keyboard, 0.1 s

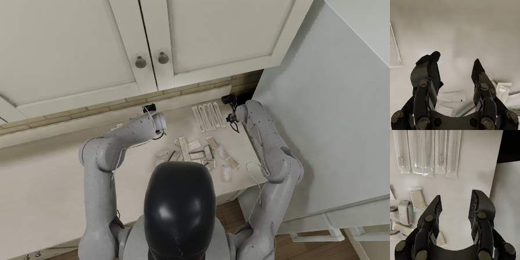R 227 989 598, -15 91 39, 93 0 37, 44. L -187 1040 564, -10 91 39, 96 -2 29, 46. Camera 1120, 2 88 47, 100 -2 0

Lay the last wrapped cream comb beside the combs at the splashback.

L> d38 f8 s26 k2 j1
